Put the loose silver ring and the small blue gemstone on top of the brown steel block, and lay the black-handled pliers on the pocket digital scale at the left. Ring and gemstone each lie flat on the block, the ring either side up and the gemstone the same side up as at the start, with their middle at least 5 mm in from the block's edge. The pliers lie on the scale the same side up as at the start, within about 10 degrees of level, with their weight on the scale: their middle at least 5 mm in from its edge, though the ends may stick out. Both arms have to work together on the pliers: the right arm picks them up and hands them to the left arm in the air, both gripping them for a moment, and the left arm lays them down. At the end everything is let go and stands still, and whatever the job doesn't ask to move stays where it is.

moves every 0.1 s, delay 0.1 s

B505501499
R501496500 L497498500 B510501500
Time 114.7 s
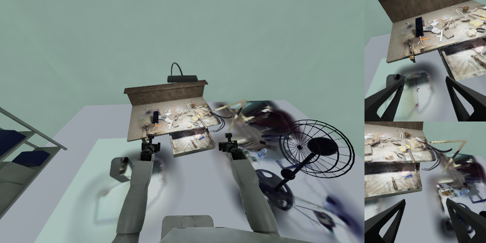C547 R591682360509561579599485500089e581653210 L442683360490560579599515502089e453654209 E500547

R502496501 L497498500 B515502500
R501498501 L498499500 B518503500
R501498500 B520504500
R501497500 B520504500
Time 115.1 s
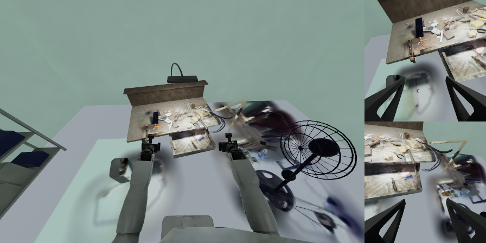C546 R587680365509561579599485501089e578652214 L438682364489560579599515502089e450652213 E500547

B520504500
B520504500
B520504500
B520504500
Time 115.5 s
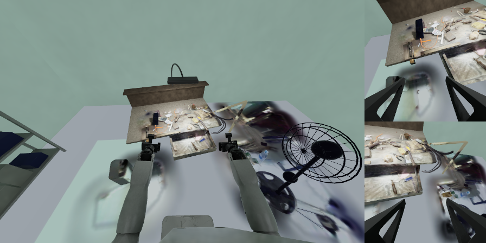C546 R589683364509561579599485501089e581655213 L440684362489560579599515503089e453655211 E500547

B520504500
B520504500
B520504500
B520504500
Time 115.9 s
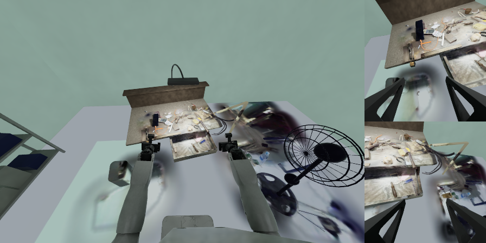C545 R586682363509561579599485500089e576654212 L437683363490560579599515502089e448654211 E500547

B520504500
B520504500
B520504500
B520504500
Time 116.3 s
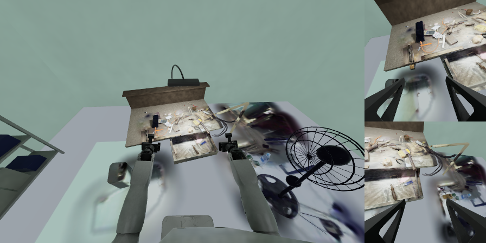C546 R588683362510561579599485499089e577655211 L439685363490560579599515501089e449655211 E500547

B520504500
B520504500
B520504500
B520504500
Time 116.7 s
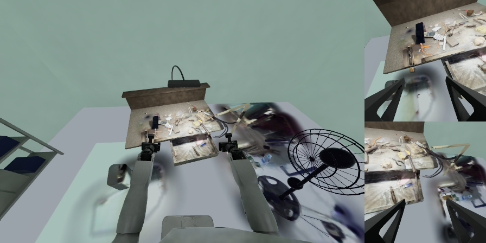C546 R588681365509561579599485501089e580653214 L439683364489560579599515502089e451653213 E500547

B520504500
B520504500
B520504500
B520504500
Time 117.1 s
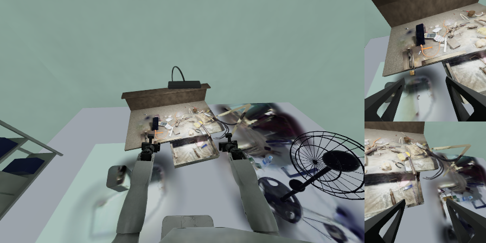C546 R590682367509561579599485500089e580653216 L441683367490560579599515502089e452654215 E500547

B520504500
B520504500
B520504500
B520504500
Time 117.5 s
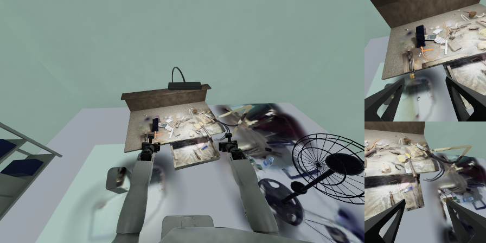C546 R589676365509561579599485501089e581648213 L440678363489560579599515502089e452648212 E500547

B520504500
B520504500
B520504500
B520504500
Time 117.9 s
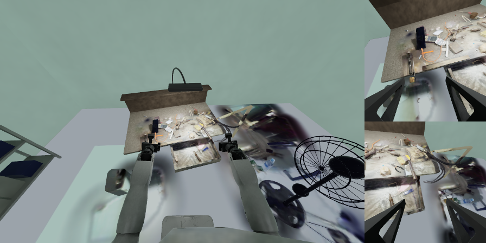C547 R586682364509561579599485501089e578654212 L438683362489560579599515502089e450654211 E500547

B520504500
B520505500
B520505500
B520504500
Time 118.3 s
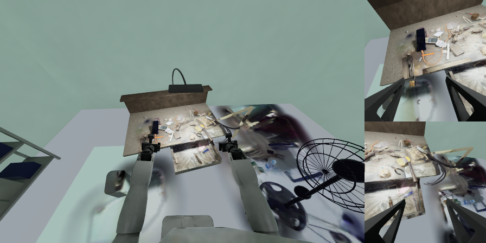C546 R588679360509561579599485500089e579651209 L439681359490560579599515502089e451651208 E500547

B520504500
B520504500
B520504500
B520504500
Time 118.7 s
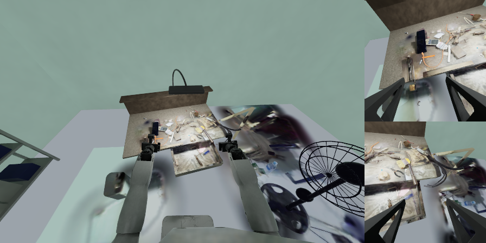C547 R589683364509561579599485500089e579655213 L440685364490560579599515502089e451655213 E500547

B520504500
B520504500
B520504500
B520504499
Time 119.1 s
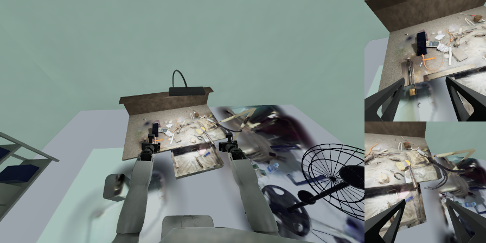C547 R587685360508561579599485502089e581656209 L438686357488560579599515504089e453657206 E500547

B520504500
B520504500
B520504500
B520504500
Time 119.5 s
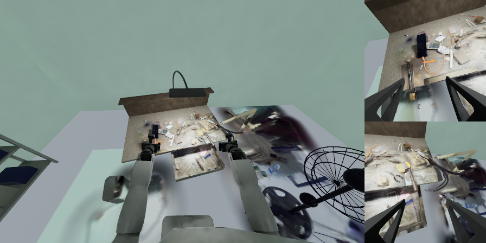C546 R589681364509561579599485501089e581653213 L440683363489560579599515503089e453653211 E500547

B520504500
B520504500
B520504500
B520504500
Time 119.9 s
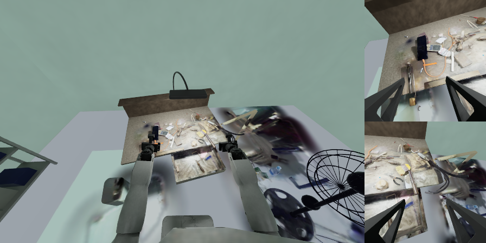C547 R587681364509561579599485501089e579653213 L438683363489560579599515503089e450653211 E500547

B520504500
B520504500
B520504500
B520504500
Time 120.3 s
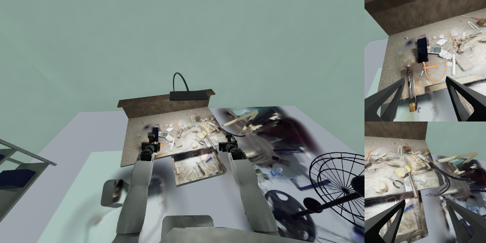C546 R588683367508561579599485501089e581655216 L440685365489560579599515503089e452655214 E500547

B520504500
B520504500
B520505500
B520505500
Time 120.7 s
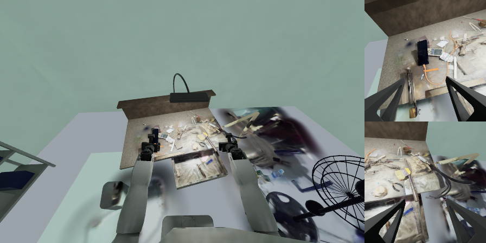C546 R591681369508561579599485502089e584653217 L442682366488560579599515504089e456653214 E500547

B520504500
B520504500
B520504500
B520504500
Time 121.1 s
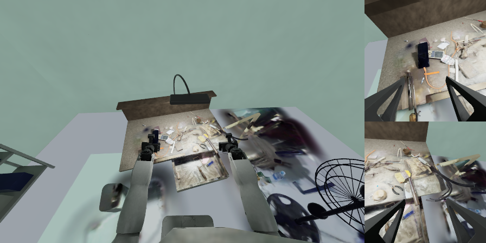C546 R585681366508561579599485501089e577653215 L436683364489560579599515503089e449653213 E500547

B520504500
B520504500
B520504500
B520504500
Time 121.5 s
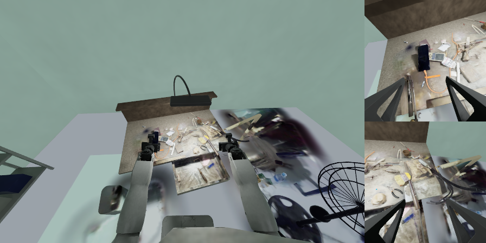C546 R588677364509561579599485501089e579648213 L439678363489560579599515502089e451649211 E500547

B520504500
B520504500
B520504500
B520504500
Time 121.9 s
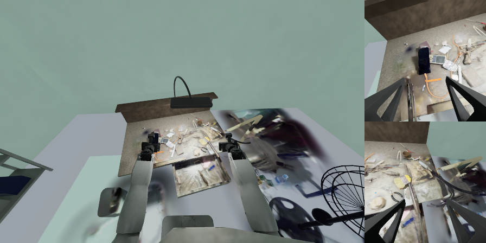C546 R590686362509561579599485500089e581658211 L441687362489560579599515502089e453658210 E500547

B520504500
B520504500
B520504500
B520504500
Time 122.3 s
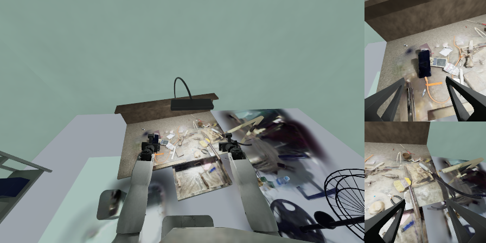C547 R586683366508561579599485502089e579655215 L437685363488560579599515503089e451655212 E500547

B520504500
B520504500
B520504500
B520504500
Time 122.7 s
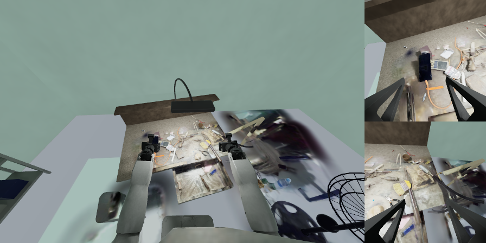C546 R585681367509561579599485501089e577653215 L437682365489560579599515502089e449653214 E500547

B520504500
B520505500
B520505500
B520504500
